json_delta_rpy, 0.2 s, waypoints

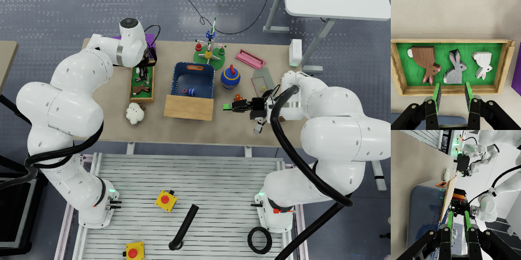R 354 -159 138, -3 99 -11, -22 10 97, 23. L 556 225 65, -1 -1 -100, 100 7 -1, 48. Camera -184 -23 1149, 39 0 -92, 3 -100 2

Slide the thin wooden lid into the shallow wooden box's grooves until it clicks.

{"right": {"position": {"x": -24.7, "y": 18.9, "z": -28.2}, "rotation": {"roll": 0.7, "pitch": 10.5, "yaw": 0.2}, "grip": 0.26}, "left": {"position": {"x": -0.1, "y": -0.3, "z": 0.0}}}
